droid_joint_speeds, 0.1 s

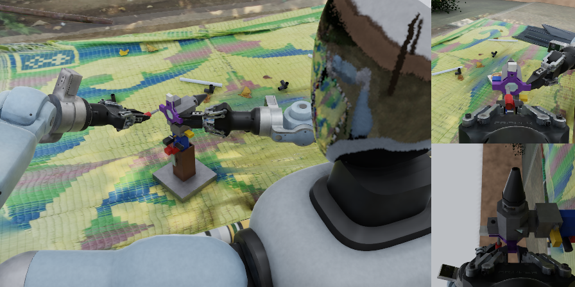R joints -4 46 -41 97 152 -20 -4, 540 92 260, 35 94 1, 0 1 -100, 16. L joints -48 -17 77 -96 -74 20 43, 547 182 288, 39 -77 -50, -89 -46 0, 13. Camera -243 272 883, 71 -24 -66, -32 -95 0

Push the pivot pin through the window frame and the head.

[0.00, 0.00, 0.00, 0.00, 0.00, 0.00, 0.00, 1.00, 0.00, -0.03, -0.02, -0.02, -0.02, 0.00, -0.02, 1.00]
